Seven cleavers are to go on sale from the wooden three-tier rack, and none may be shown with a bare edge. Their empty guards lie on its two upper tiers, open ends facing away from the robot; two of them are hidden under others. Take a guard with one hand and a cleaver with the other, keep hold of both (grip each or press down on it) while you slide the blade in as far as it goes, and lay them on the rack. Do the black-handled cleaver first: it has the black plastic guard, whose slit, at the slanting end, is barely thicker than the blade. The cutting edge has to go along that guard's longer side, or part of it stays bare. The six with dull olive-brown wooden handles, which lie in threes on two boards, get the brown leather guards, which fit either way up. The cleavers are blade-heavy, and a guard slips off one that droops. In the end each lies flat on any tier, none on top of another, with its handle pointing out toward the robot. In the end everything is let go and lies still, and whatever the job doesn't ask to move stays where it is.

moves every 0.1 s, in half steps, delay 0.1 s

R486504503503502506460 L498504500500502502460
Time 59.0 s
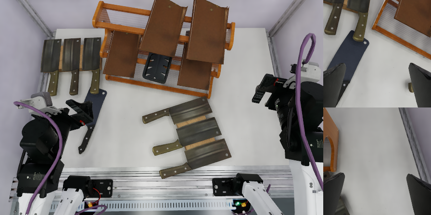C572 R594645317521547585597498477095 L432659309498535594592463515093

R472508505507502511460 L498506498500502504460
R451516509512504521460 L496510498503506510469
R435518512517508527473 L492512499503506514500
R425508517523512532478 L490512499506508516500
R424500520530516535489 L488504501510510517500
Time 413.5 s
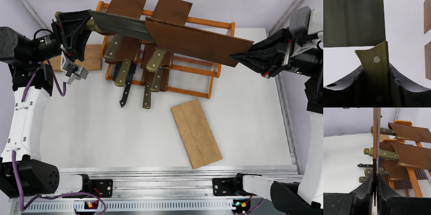C572 R545598320404505527526492596005 L459607352594492533505599510032

R495488492 L518508498
R495488490 L516508498
R495488490 L514508499498504500490
R493488489504498500495 L518508498
R495488490 L516508498498504500490
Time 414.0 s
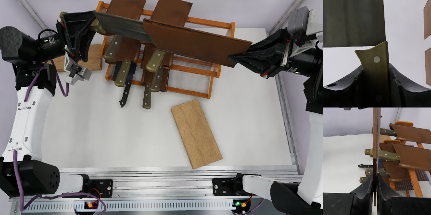C572 R544598320403505525525492597005 L462606351595492531505599510032

R495488490 L510508501
R497488492 L504508502
R499488492 L500508502
R499488494 L500508502
R499488492 L500508502
R499488492 L500508502
R499488494 L500508502
R499488492 L500508502
R499488492 L500508502
R499488492 L500508502
R499488494 L500508502
R499488494 L500508502
R499488494 L500508502
R499490494 L500508502
R499490494 L500508502
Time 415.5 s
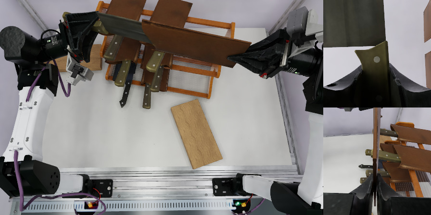C572 R543597319403505525524492597005 L463606351595492530505599510032

R499492494 L500508502
R499492494 L500506502
R499492494 L500506502
R499492494 L500504502
R499492494 L500504502
R488492497 L511500493500498504490
R478494500 L520496482503494506490
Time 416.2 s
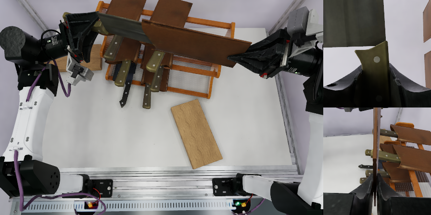C572 R543597319403505525525491596005 L464607351595492530505599510032

R460496506 L537488468503488508490
R451496509 L544472456509482509490
R443496512 L556472454509486507490
R441498518 L565484462505492506490
R446500523 L564498476
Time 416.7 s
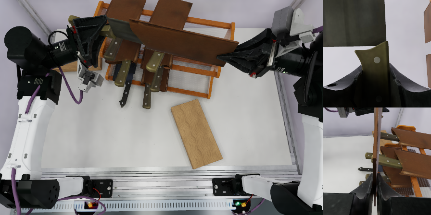C572 R536596319403505524524489597005 L470604345593495536501599513031

R453502529 L557510486
R465502528 L539510492
R470500523 L531502489
R474496519 L525492488
R475492514 L525490486
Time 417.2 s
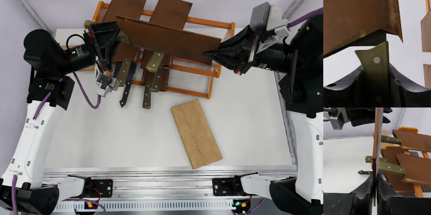C572 R528598322403507525524491597005 L479606344593498537499599510031

R477492514 L523488486
R477492512 L521488486506502499490
R481492512 L519490486506504499490
R483492510 L517490486506504499490
R483492510 L517490484506504499490
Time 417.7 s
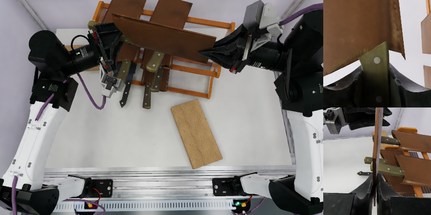C572 R526598323404507526526491596005 L481606343592498539498600510031

R489492507 L513490485506506499490
R494490505 L507490485506508499490
R498490504504498504496 L505490485506508499490
R496490504504496504496 L505488485506508499490
R496490504 L507488485506508499490
R496490504504496504496 L507490485506508499490
R496490502504496504496 L507488485506508499490
R496490502504496504495 L507488485506508499490
R496492504 L507488485506508499490
R496492504504498502495 L507488485506508499490
R496492504504498502495 L507488485506508499490
R496492504504498502496 L505488487506508499490
R496492504504496502495 L505490487506508499490
R496492504504498502495 L505490487506508499490
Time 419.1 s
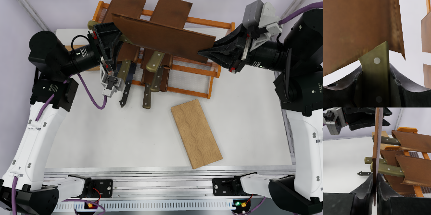C572 R526598323404507526525492596005 L481606344592498540498600510031

R498492504 L505490487506508499490
R498494502 L507492487504508502490
R498494502 L507492487504508502490
R498494502 L507492487504508502490
R498494502 L507492487504508500490
R498494502 L507492487504508500490
R498494502 L507492487504508500490
R498494502 L507492487504508502490
R498494502 L507492487504508502490
R498494502 L507492487504508502490
R498496502 L507492487504508500490
R498496502 L507492487504508500490
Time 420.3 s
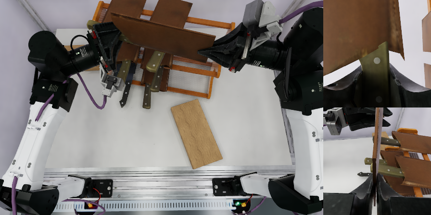C572 R526597323403506525525491597005 L481606344591497540499599510031

R500496502 L507494487504508500490
L507494487504508502490
L507494487502508502490
L507496487502508502490
R500498502502500502540 L507496487502508500490
R500498502502500502540 L507496487502508500490
